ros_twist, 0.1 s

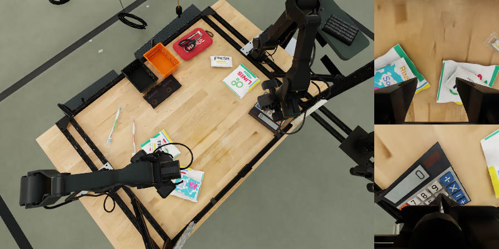R -228 -291 36, 0 -1 -100, 87 -50 1, 0. L -115 290 105, 1 -1 -100, 100 2 1, 57. Camera -198 199 888, 18 -17 -97, -67 -74 0

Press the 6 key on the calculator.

right_twist: {linear: {x: 0.001, y: 0.000, z: 0.012}, angular: {x: 0.00, y: 0.00, z: 0.00}}
right_gripper: {position: 0.000}
left_twist: {linear: {x: -0.247, y: 0.000, z: -0.052}, angular: {x: -0.32, y: -0.15, z: 0.74}}
left_gripper: {position: 0.059}
